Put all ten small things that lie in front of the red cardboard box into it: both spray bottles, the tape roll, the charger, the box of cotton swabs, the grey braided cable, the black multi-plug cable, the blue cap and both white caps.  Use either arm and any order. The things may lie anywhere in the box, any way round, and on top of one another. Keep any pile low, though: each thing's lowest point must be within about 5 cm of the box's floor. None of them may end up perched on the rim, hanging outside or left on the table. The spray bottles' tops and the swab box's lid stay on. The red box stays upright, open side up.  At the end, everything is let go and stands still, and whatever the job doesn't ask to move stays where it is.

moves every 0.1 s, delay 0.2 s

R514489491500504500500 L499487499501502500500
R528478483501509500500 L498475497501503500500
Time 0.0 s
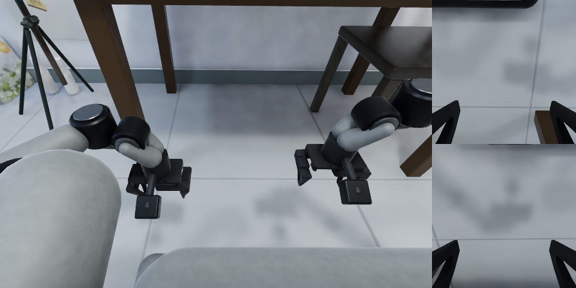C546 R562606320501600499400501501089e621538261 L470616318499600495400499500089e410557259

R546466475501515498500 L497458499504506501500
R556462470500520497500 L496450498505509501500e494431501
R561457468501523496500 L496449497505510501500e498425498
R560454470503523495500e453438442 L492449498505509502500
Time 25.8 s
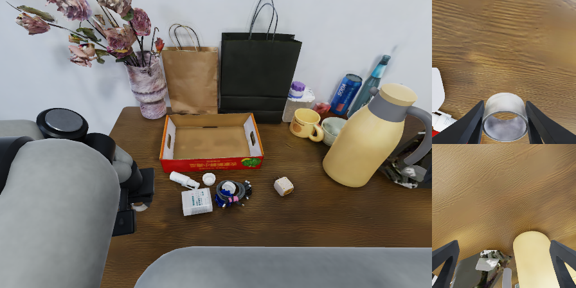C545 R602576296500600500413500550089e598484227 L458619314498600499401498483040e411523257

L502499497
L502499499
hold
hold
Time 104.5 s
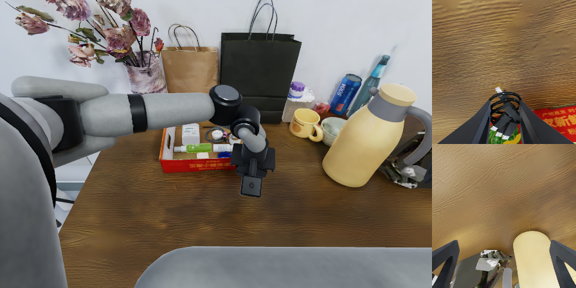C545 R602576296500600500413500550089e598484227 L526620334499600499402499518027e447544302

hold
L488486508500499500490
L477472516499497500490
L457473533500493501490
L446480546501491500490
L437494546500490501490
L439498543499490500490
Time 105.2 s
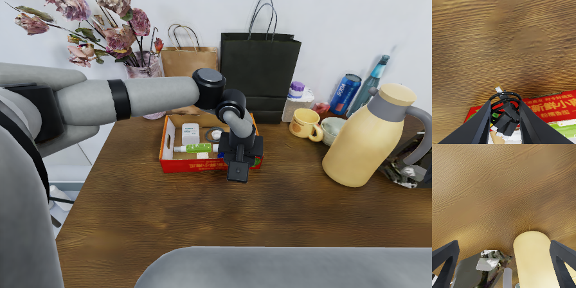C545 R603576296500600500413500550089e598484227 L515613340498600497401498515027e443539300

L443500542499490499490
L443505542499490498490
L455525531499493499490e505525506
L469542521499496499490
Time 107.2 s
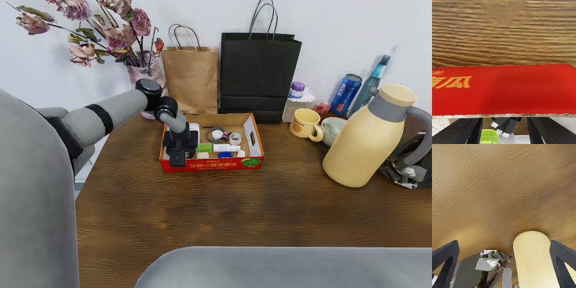C545 R602576296500600500413500550089e598484227 L478635363498600493400498497042e443554300

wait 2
L497483502
L495467505
L493447507
L495435507
L505434497501502502540
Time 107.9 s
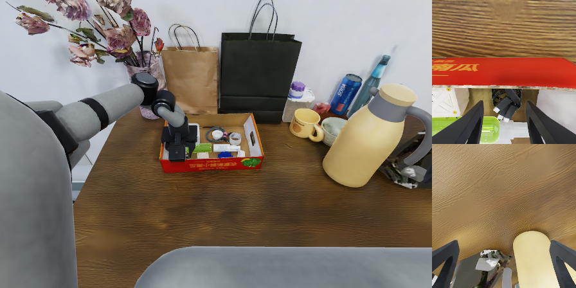C545 R602576296500600500413500550089e598484227 L478628365500600493400500495042e441550300

L513435491503502502540
L524447481503501501534
L528456473503500502515
L528470470502500502506
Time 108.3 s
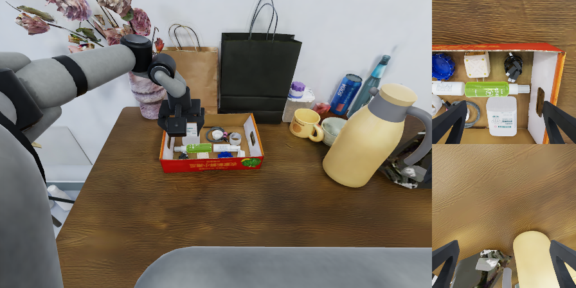C545 R602576296500600500413500550089e598484227 L483604363501600495400500497079e438534298

L525477473
L516483480501500502500
L512488484
L504494491
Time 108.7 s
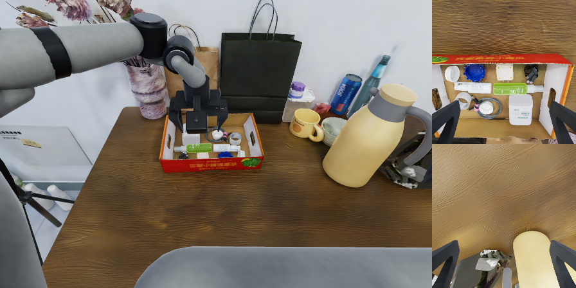C545 R602576296500600500413500550089e598484227 L495592353500600498400500497088e435525293

L499498495
L497500497
L497500497
L497500497
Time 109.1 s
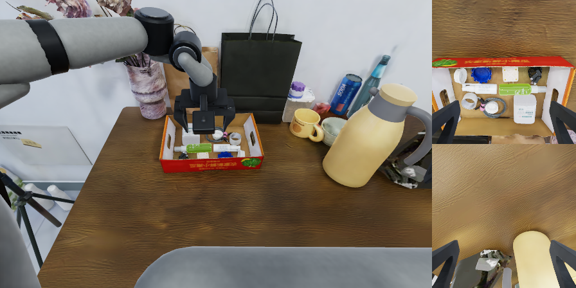C545 R602576296500600500413500550089e598484227 L497590350500600499400500497088e435523292

L498499498
hold
hold
hold
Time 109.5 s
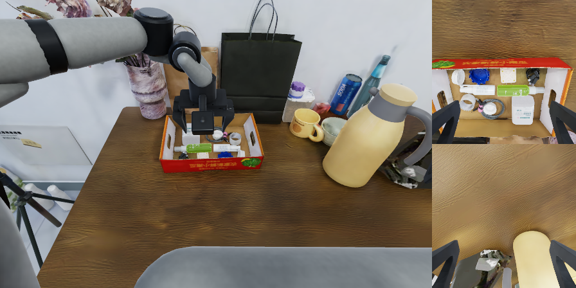C545 R602576296500600500413500550089e598484227 L497590350499600498400499497088e435522292

hold
hold
hold
hold
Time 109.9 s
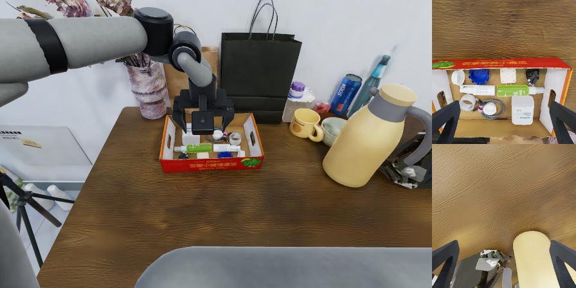C545 R602576296500600500413500550089e598484227 L497590350499600498400499497088e435522292

hold
hold
hold
hold
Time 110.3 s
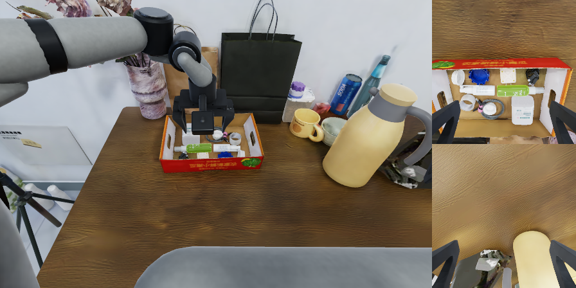C545 R602576296500600500413500550089e598484227 L497590350499600498400499497088e435522292

hold
hold
hold
hold
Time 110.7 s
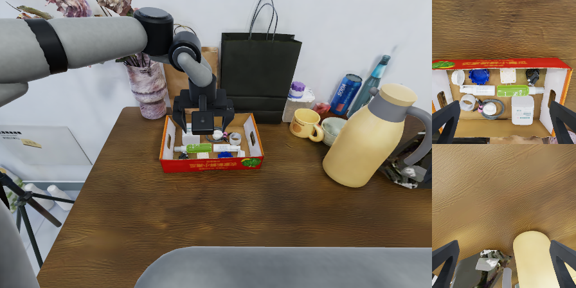C545 R602576296500600500413500550089e598484227 L497590350499600498400499497088e435522292

done
